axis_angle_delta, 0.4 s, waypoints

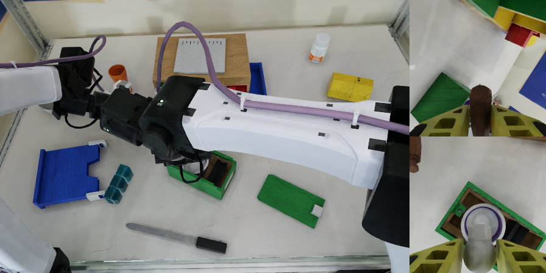R 250 73 128, 46 -2 -89, 10 -99 7, 25. L 346 152 104, 11 -83 -55, 42 -47 78, 15. Camera -41 14 619, 54 4 -84, -1 -100 -5

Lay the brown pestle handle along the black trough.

right position: 0.9 -0.7 -2.6; rotation: 0.49 0.39 -0.78 7.6; gripper: 0.0
left position: 0.3 -0.1 0.3; rotation: -0.37 -0.84 -0.40 1.4; gripper: 0.0
